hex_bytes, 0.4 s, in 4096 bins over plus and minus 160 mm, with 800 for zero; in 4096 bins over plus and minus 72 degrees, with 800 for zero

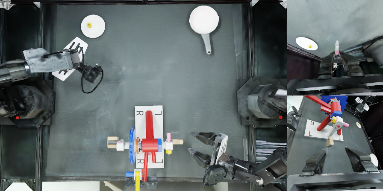R 163 715 -124, -78 54 32, 5 -46 89, 60. L -288 752 196, -27 92 27, -57 8 -82, 13. Camera 832, -1 100 6, 100 1 0

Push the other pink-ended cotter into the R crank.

8968E37EA7A681B82A0009D579D68D8538AA813FFF
